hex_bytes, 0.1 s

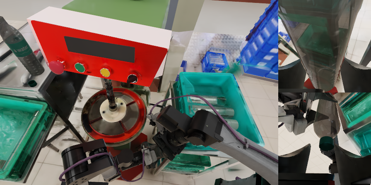R 137 578 179, -26 95 15, 71 9 69, 55. L 111 736 220, 93 9 34, 31 24 -92, 66. Camera 805, 2 77 64, 100 -3 0

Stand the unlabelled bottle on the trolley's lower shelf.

8008008007FD80B7F65C47FB8007FE8067FF80BB5C
